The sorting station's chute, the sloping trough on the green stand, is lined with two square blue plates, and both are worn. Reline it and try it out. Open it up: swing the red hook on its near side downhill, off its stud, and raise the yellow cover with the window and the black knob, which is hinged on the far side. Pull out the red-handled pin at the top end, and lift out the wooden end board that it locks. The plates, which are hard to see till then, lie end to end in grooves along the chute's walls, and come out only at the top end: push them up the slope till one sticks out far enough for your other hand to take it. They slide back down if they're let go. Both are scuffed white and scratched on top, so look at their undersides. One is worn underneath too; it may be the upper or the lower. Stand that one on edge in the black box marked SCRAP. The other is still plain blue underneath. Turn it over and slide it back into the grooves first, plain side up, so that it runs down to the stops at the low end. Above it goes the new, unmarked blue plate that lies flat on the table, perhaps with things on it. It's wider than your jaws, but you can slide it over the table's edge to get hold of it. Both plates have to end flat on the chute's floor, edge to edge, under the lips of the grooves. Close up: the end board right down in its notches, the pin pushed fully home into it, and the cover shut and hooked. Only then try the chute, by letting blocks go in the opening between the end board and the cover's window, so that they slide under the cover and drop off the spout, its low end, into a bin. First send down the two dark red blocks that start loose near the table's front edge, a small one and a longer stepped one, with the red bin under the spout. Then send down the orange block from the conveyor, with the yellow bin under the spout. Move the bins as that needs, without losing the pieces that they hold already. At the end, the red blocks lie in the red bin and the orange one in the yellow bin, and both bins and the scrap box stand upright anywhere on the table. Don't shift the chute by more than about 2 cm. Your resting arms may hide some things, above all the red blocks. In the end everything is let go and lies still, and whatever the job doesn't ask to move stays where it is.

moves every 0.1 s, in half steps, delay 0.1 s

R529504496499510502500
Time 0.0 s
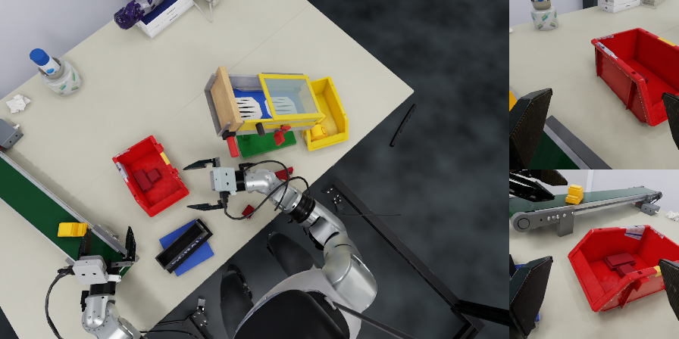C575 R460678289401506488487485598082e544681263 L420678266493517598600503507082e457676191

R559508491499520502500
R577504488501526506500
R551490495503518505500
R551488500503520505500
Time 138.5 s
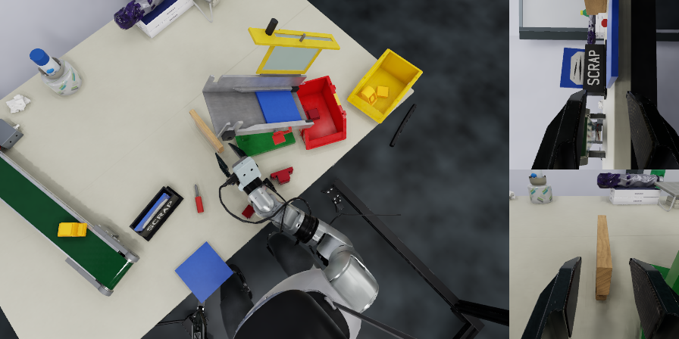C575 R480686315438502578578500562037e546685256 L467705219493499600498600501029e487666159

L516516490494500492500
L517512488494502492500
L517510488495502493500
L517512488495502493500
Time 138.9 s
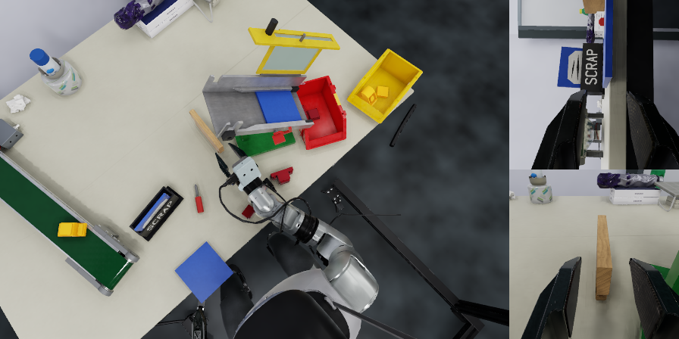C575 R480686315438502578578500562037e546685256 L467706220493499600498600501029e487667159

L517510488495500493500
L513506490497500495500
L507504495
L504500498
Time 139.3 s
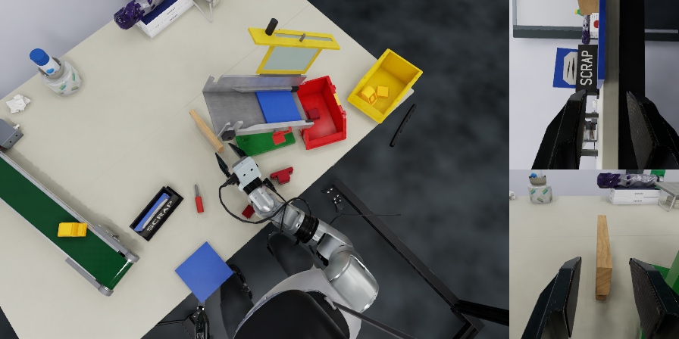C575 R480686315438502578578500562037e546685256 L468707218493501600500600499029e487666159

L501500498
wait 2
L500496528498500499493
L497490557498500499493
L496490574501500498495
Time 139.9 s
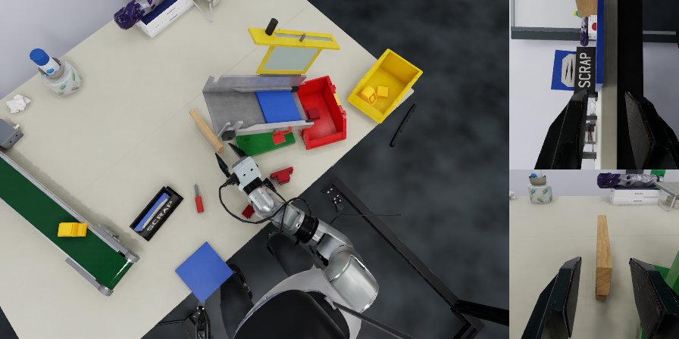C575 R480686315438502578578500562037e546685256 L469707222494503600500600497024e487667160

L493490575
L496496546
L498496522
L498496506501498498477
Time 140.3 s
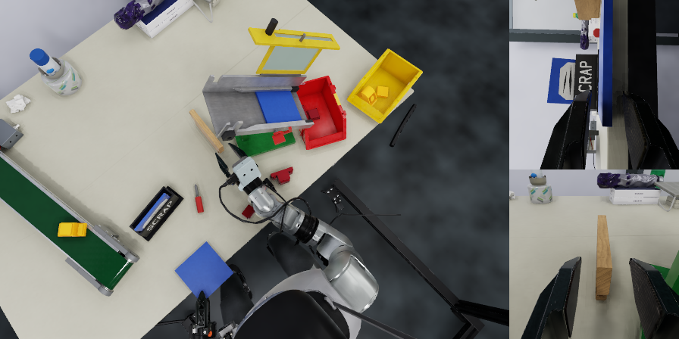C575 R480686315438502578578500562037e546685256 L468707230494503600500600497023e487670162

L496496505503498500477
L496496505503498500490
L497500503500498500495
L497500503500500500495
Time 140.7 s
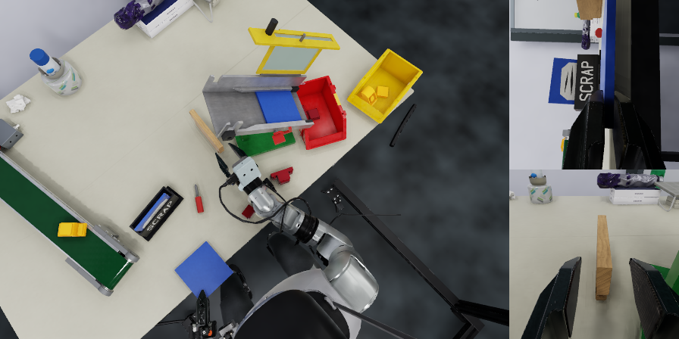C575 R480686315438502578578500562037e546685256 L468706231494501600500600499006e487670162

L499500502500500500495
L499476504
L501454506500502500495
L506428528501512506495
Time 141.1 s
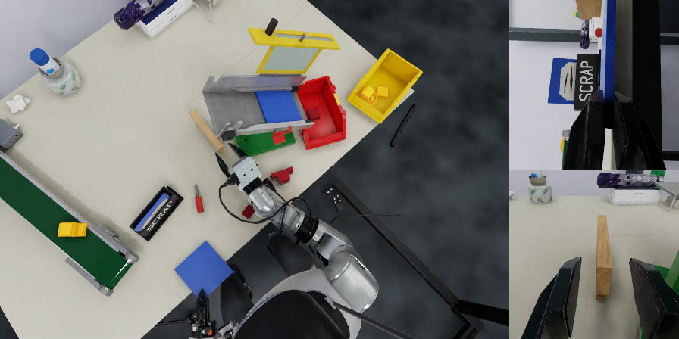C575 R480686315438502578578500562037e546685256 L468704231494504600501600496006e487669161

L508410550505522509495
L506398572507530513495
L501394581507532513495
L490394588509528515495
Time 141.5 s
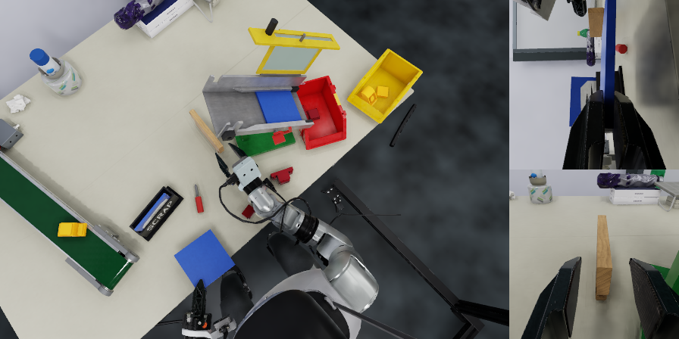C575 R480686315438502578578500562037e546685256 L469690242509505599492600496006e480667161

L484398590510526513495
L475406591509522515495
L468412590507520513495
L465420590504516511495
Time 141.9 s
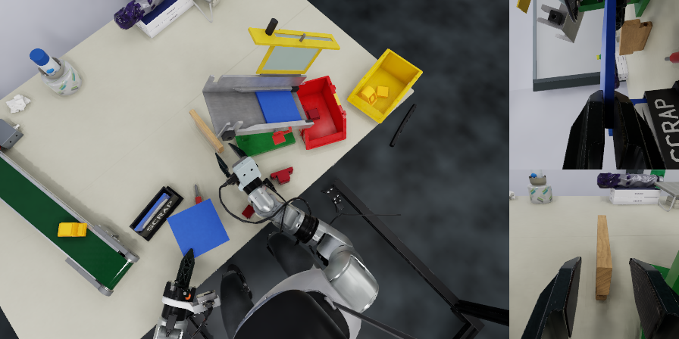C575 R480686315438502578578500562037e546685256 L465673259524502597481598502006e464669172

L458428592501514511495
L459430595501510511495
L456434595500508513495
L463444586497504510495
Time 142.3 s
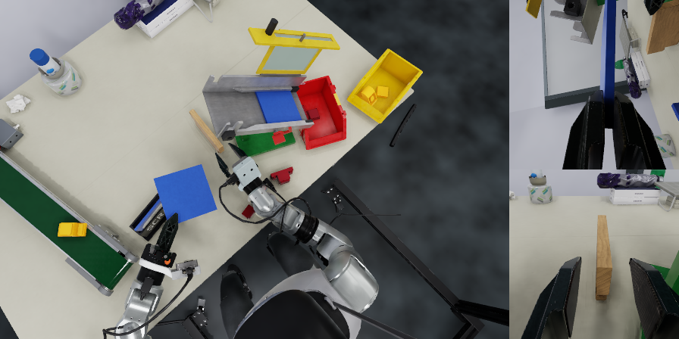C575 R480686315438502578578500562037e546685256 L458661277532505595472596505006e451667189

L469452576495502509495
L474452569496502507495
L481460546
L485458547501498506495
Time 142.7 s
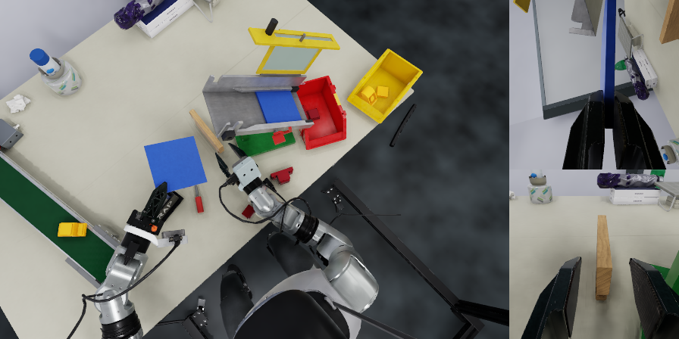C575 R480686315438502578578500562037e546685256 L454655289533511594467594500006e445661204

L489450555498498509495
L493434569498500509495
L496438569492498509495
L499446564489496507495
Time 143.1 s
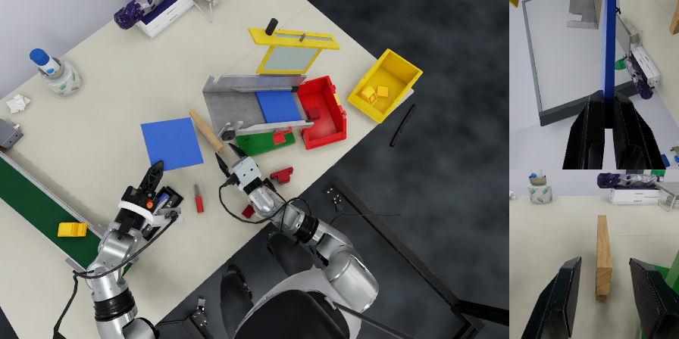C575 R480686315438502578578500562037e546685256 L454650300532519593462592494006e445655215

L503448557491496505495
L500456538496496502495
L504458529499496502495
L510458526500498503495
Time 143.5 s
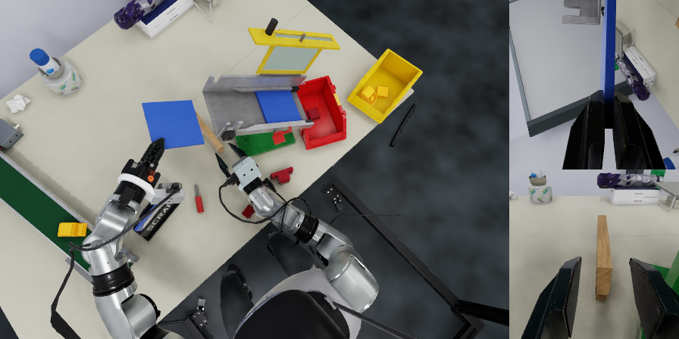C575 R480686315438502578578500562037e546685256 L454648307529529591459590485006e447648225

L514452527503498503495
L508454519503498503495
L510464513
L512468510508500499495
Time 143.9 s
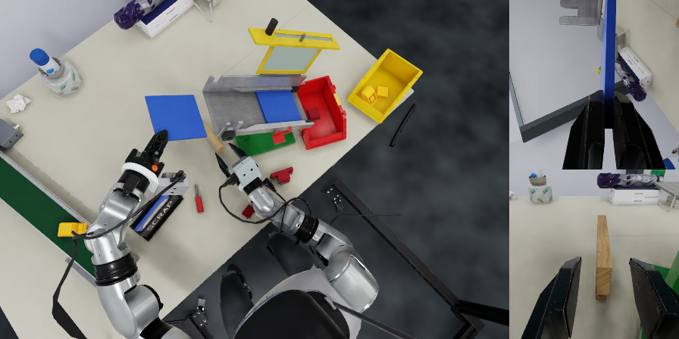C575 R480686315438502578578500562037e546685256 L456646311527533590458588480006e448646228

L515470510511502499495
L516472508510502500495
L516474508509502502495
L512470507509500502495
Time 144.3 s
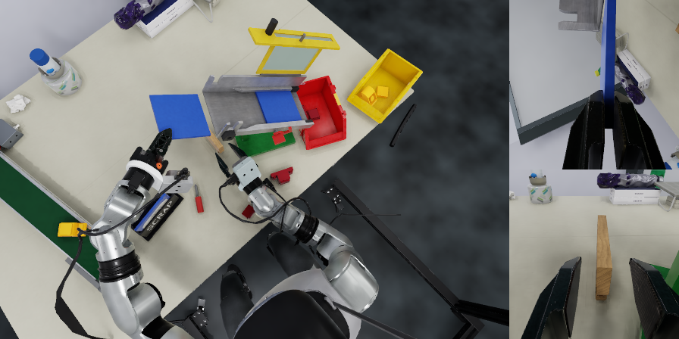C575 R480686315438502578578500562037e546685256 L458647312528533590459589480006e449646229

L506468505509500502495
L502466504510500500495
L503466503510500500495
L503466503510500500495
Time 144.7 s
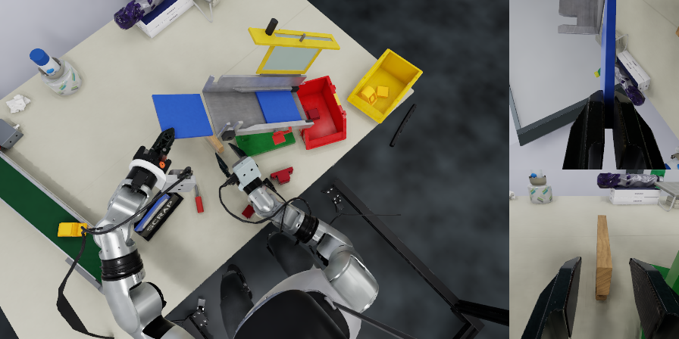C575 R480686315438502578578500562037e546685256 L459648312528534590459589480006e449646229

L503466503512500502495
L500470503510502500495
L500476503507502501495
L499488502
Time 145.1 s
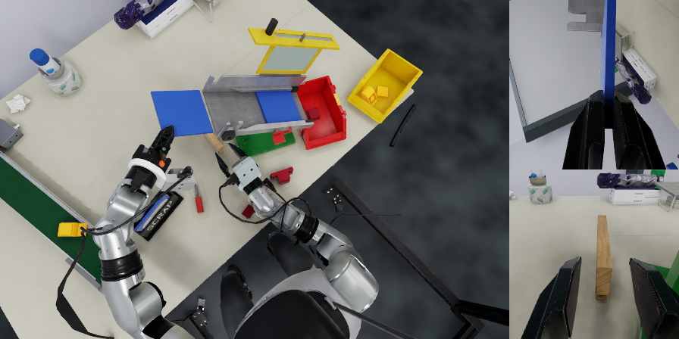C575 R480686315438502578578500562037e546685256 L459644312528530591458589484006e449646229

hold
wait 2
L505504497500502503495
L508508494
L508510494499502504495
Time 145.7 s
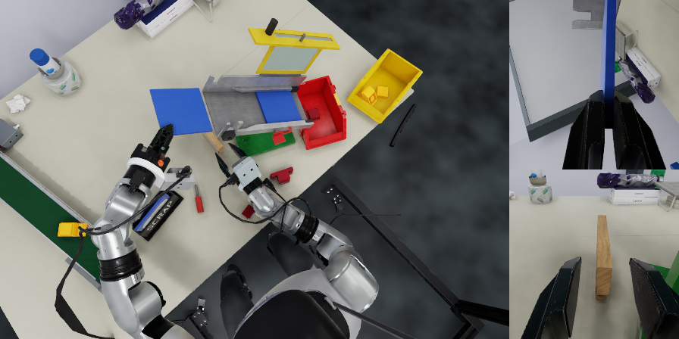C575 R480686315438502578578500562037e546685256 L460644312529529591457589485006e449646229

L505510497
L506512502
L510514503
L512516504
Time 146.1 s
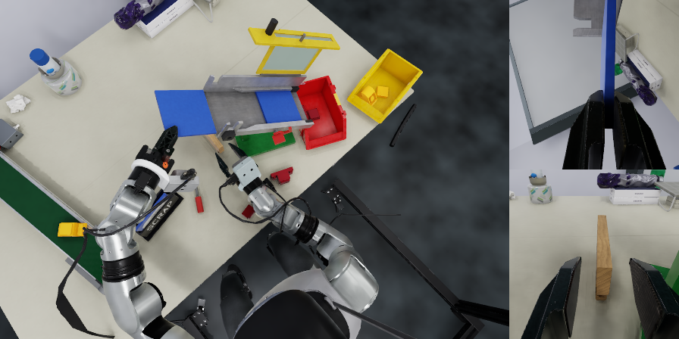C575 R480686315438502578578500562037e546685256 L462645312529529591456589485006e449647229

L507514504
L507514504
L507514504
L513516503496500502495
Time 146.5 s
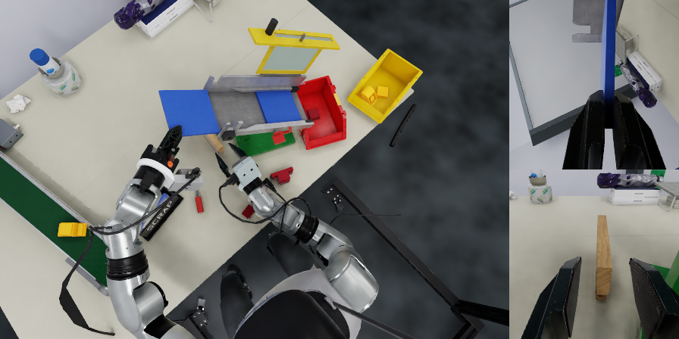C575 R480686315438502578578500562037e546685256 L463646313529529591456589485006e450648229

L513516503
L512516504
L513518503
L513518503
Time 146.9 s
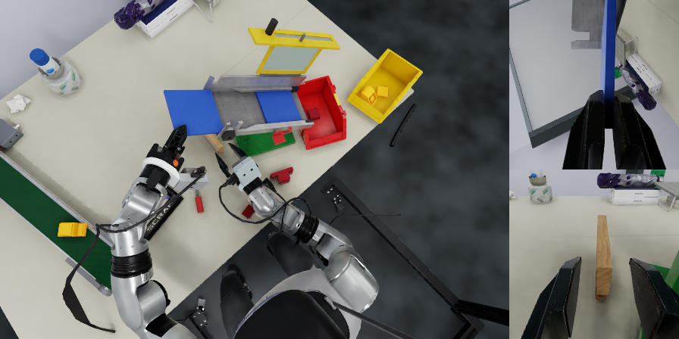C575 R480686315438502578578500562037e546685256 L465647313529530591456588485006e450649230

L515518504
L515518504
L515518504
L513518503
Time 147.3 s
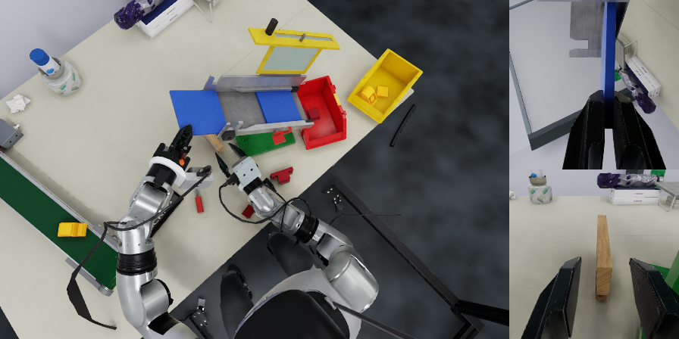C575 R480686315438502578578500562037e546685256 L468649314529530591456588485006e451650231

L513516503
L513518503
L515518504
L515518504
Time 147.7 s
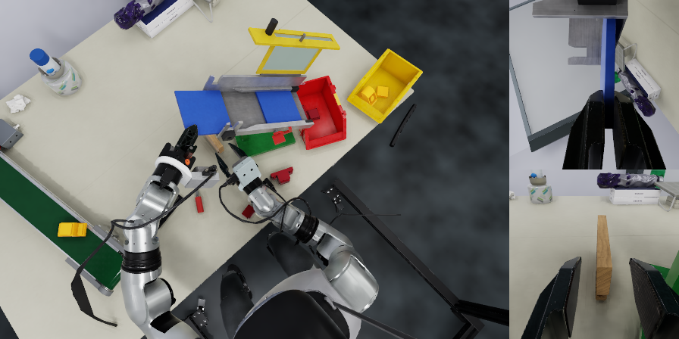C575 R480686315438502578578500562037e546685256 L470651315529531591456588484006e452651231

L515516504
L513516503
L512514502
L512514502
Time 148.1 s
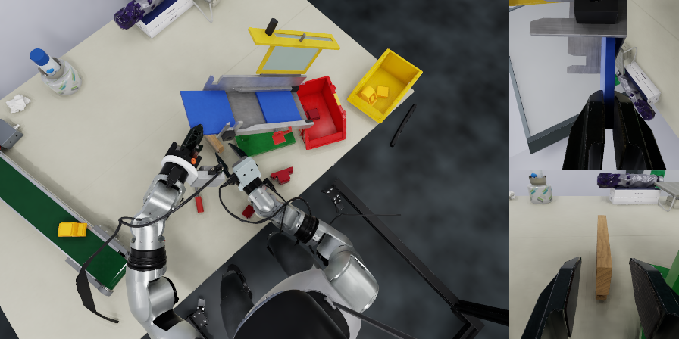C575 R480686315438502578578500562037e546685256 L472652316529530591456588484006e453653232

L513516503
L516516503
L516516503500500500495
L516516503
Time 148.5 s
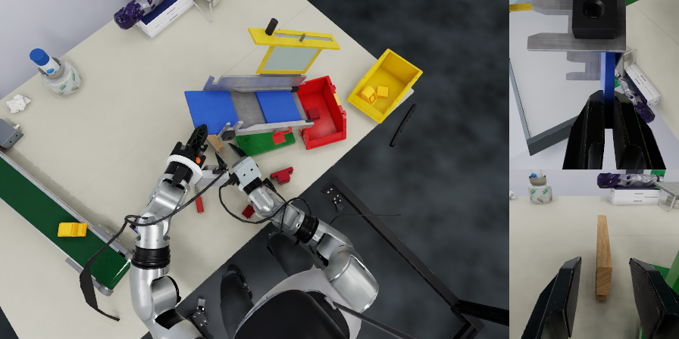C575 R480686315438502578578500562037e546685256 L474653316529530591456589484006e454654232

L517516504
L513512503
L507510501
L503508500
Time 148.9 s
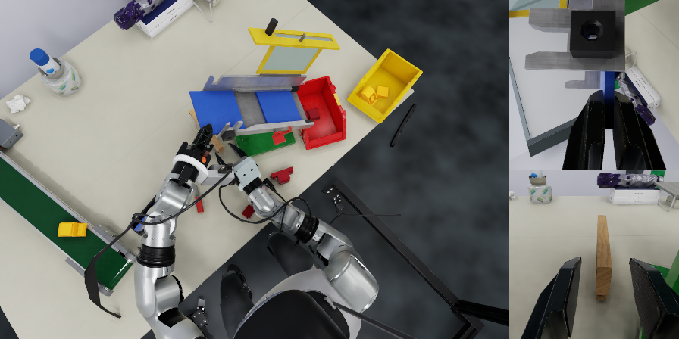C575 R480686315438502578578500562037e546685256 L476654317529530591456589485006e455655233

L503508500
L503508500
L501508498
L501506498
L501506498
L501506498
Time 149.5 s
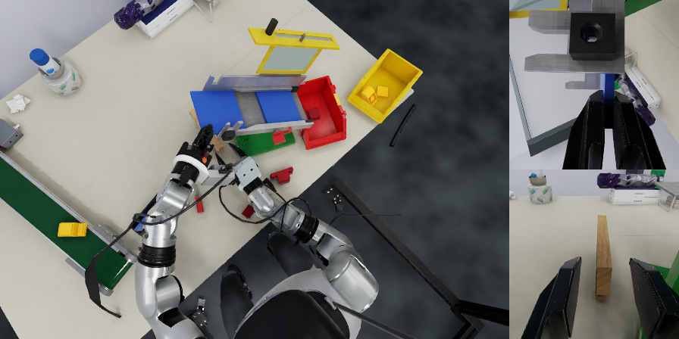C575 R480686315438502578578500562037e546685256 L476655317529529591456589485006e455655233

L501504498
L500504500
L500504500
L500504500
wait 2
L498502499498500499525
L498502499498500499525
L499496502501500498518
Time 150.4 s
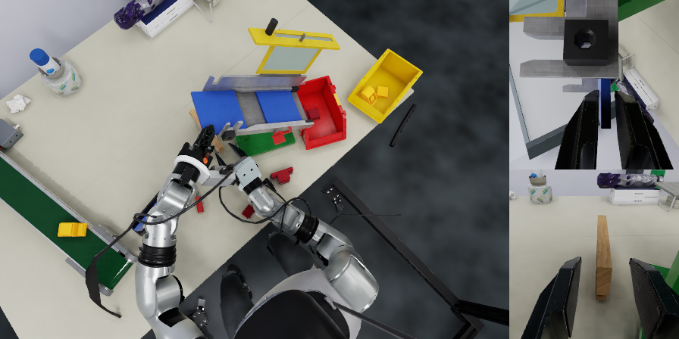C575 R480686315438502578578500562037e546685256 L477656317530531590455588484026e455655233

L496494502
L499494502
L500492500
L500494500
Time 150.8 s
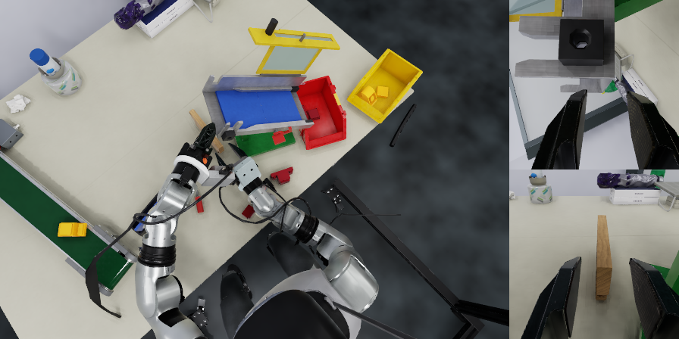C575 R480686315438502578578500562037e546685256 L477656317529531590456588484029e455655233

L500494500
L500496500
R493512512500500500491 L492490472
R483524525500500500491 L482482446499500502500
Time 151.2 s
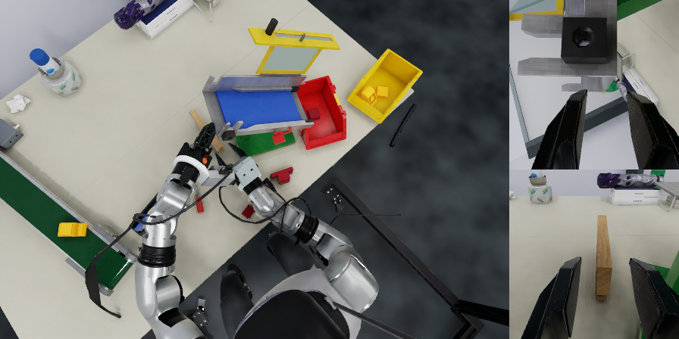C575 R480686315438502578578500562034e545685256 L476655316529530591455588485029e454655231

R484524523500502500494 L488484449
R484524529 L500492459492506506500
R479518532 L495508465483506515500
R485512524 L490526458475508524500
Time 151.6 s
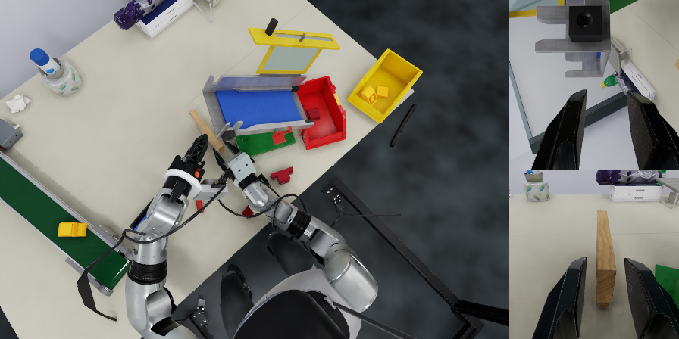C575 R476690320438502579579500562029e541684258 L472654308527536589451585481029e450655226

R496510512 L495532455474512528500
R502504504500500500471 L500546449472512531507
R500500503500500500471 L501556444472512531507
R500498500500500500485 L504564441472512531500
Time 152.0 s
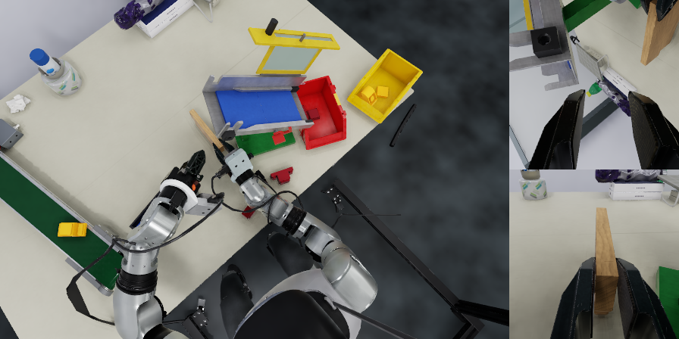C575 R475691321439502579579500561014e539684259 L470660299523553582435571473035e447653223

R500498500500500500487 L504572441472512528500
R500498500500500500487 L506556458479508519500
R500498500500500500487 L504558460479508519500
L501566457478508524500
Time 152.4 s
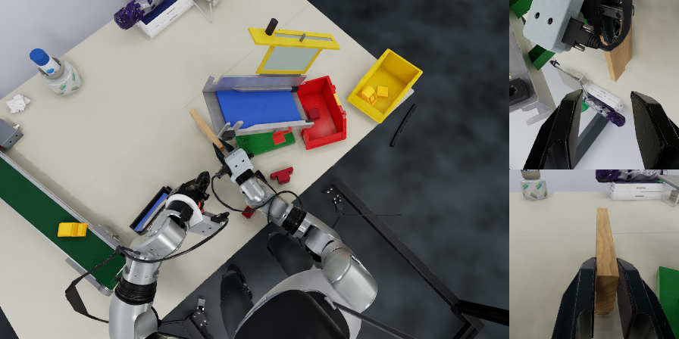C575 R475691321439502579579500561014e539684259 L471669291519566573424556469036e446654219

L499560463482506522500
R501476498 L498562465480508525500
R501456496502498501490 L492570462477510528500
R501460496 L490556471482508522500
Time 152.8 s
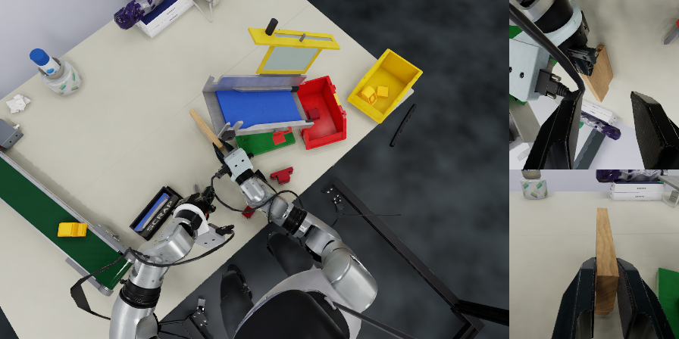C575 R475688321438502578579499562014e540684259 L471679285513576564415541468036e445655218

R503470487499494502490 L487556474481508523500
R508476478497490503490 L483560473477508528500
R515464456496480505490 L477564474473510533500
R518458440495474506490 L475558480473512533500
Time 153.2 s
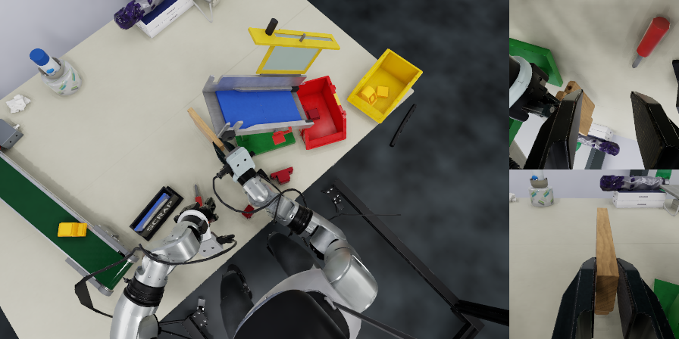C575 R477683318434503575575500566014e544683260 L470688281504584554408524470036e446655218

R512462450496478507490 L480542486481508523500
R505454453496482512490 L476540488480508525500
R504446454496484512490 L470542489476510529500
R501432454494488513490 L476532491481506523500
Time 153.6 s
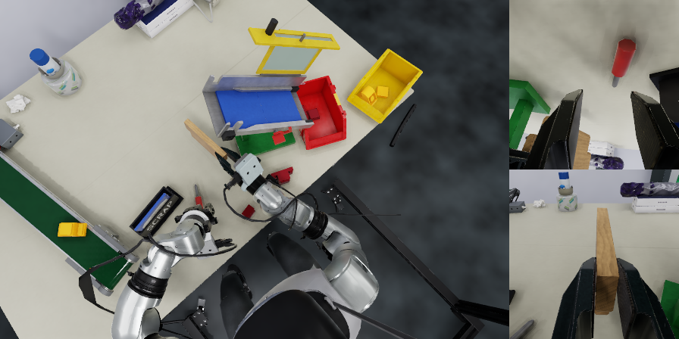C575 R478675309425500566566506575014e549683259 L467694279495589544403507475036e447654221

R496424461493492515490 L484520492488502511500
R498450477494496511490 L491510495495498503500
R493450487493502512490 L493506496
R489444494491508514490 L494506498
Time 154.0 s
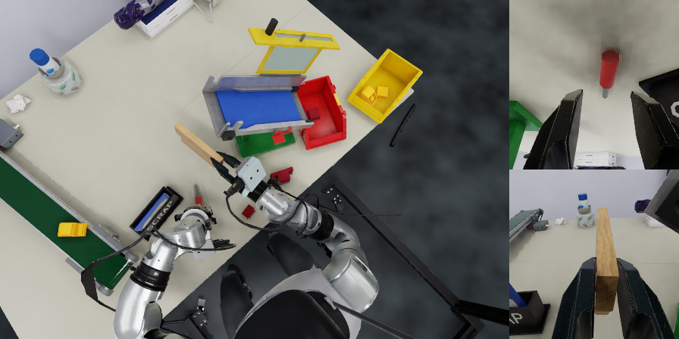C575 R478664304423497564563512576014e547682261 L465696278492591540403502476036e447654223

R487440494493508515490 L496504499
R487444503491512514490 L497504497
R488440511490518512490
R487444513490518512490
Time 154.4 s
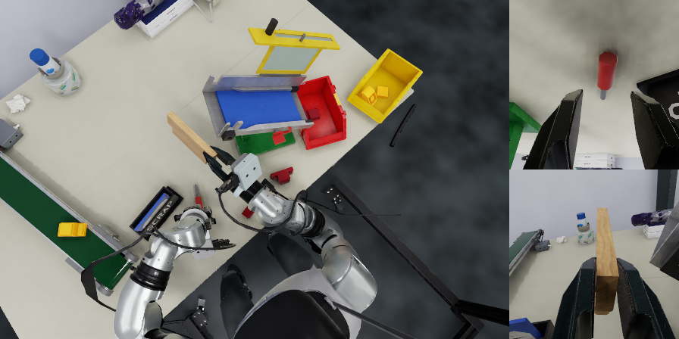C575 R474651304429490570567522571014e536680264 L465696278491591540403501475036e447654223

R494448521487524510490
R496448530483530512490
R497468523487522507490
R507480526486522504490
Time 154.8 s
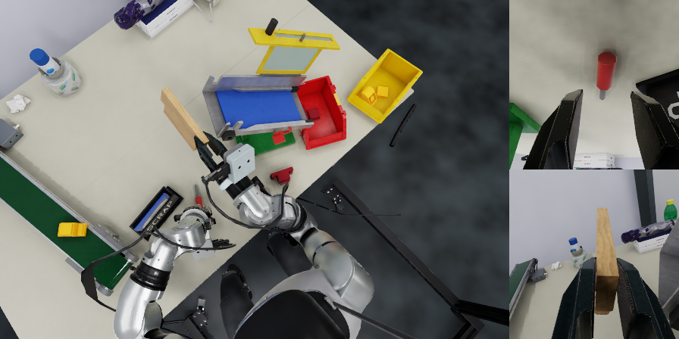C575 R473639307441487580574533559014e523675268 L465696278491591540403501475036e447654223

R513476531485526506490
R522464533482530509490
R531476535481530508490
R521494525486518501490
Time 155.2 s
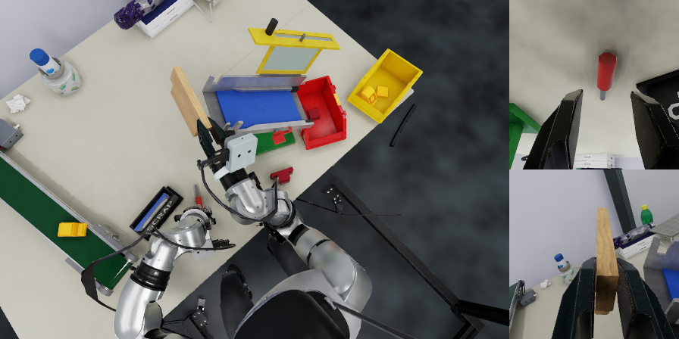C575 R478632312457491590581542542014e516670269 L465697278491591540403501475036e447654223

R519500518489514501490
R520500514490512500490
R523496513490510500490
R516500508491506498490e478488492
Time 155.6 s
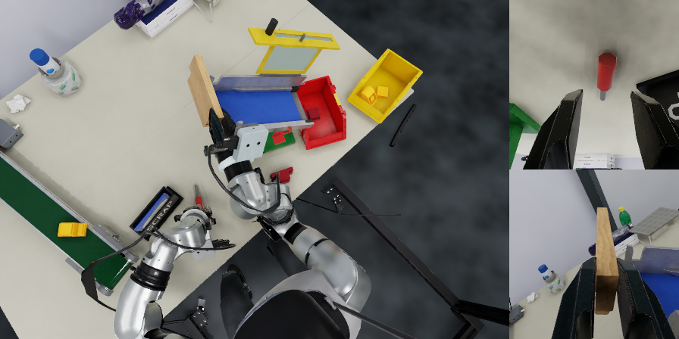C575 R483631316467496594583546531014e513667270 L465697278491591540403501475036e447654223

R511506506494502498490e482494488
R512506504
R513504506500502497490
R506506502
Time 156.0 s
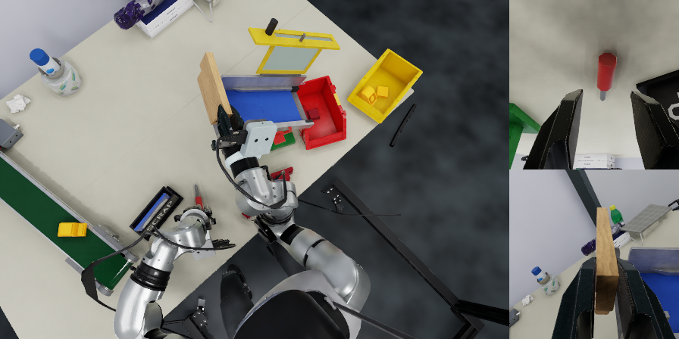C575 R487632317470499595584547527014e511666269 L465697278491591540403501475036e447654223

R506508502
R503506500500498497490
R497502497e492500494
R493502496e491498492
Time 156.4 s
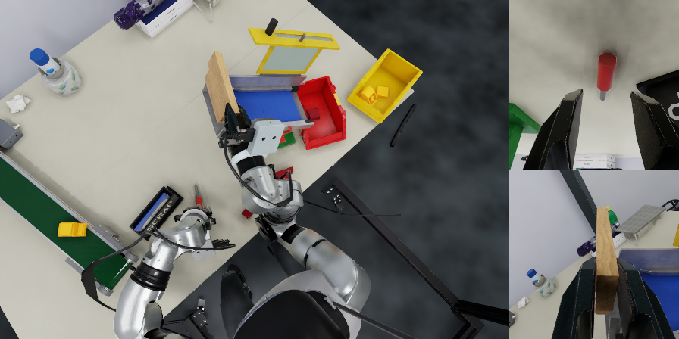C575 R489633318470499596584548526014e512667269 L465697278491591540403501475036e447654223

R491500498
R491498498
R488498496
R488498496
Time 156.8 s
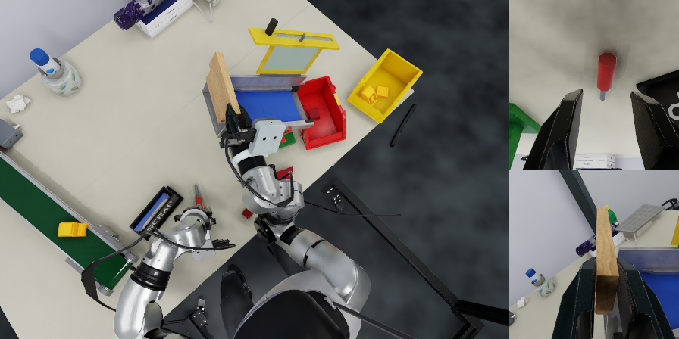C575 R489633318471500596584547526014e511667268 L465697278491591540403501475036e447654223

R488498496
R491500498
R494502498
R497502500
